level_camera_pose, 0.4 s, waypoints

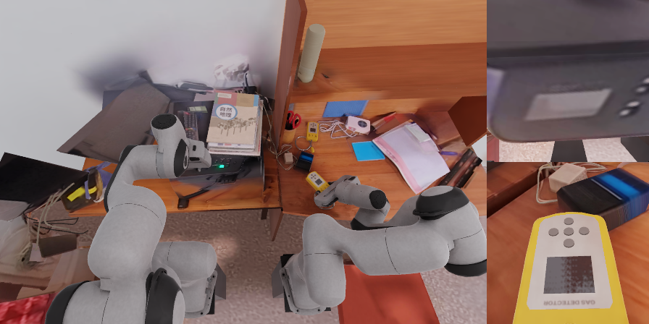R 345 1101 482, -42 76 49, 80 5 60, 60. L -231 847 454, 0 100 0, 100 0 1, 78. Camera 1153, -2 87 49, 100 2 0
R586775371458576549580505560060 L442712363500600500600500501078

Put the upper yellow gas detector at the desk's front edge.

R585783368457575550579505561019
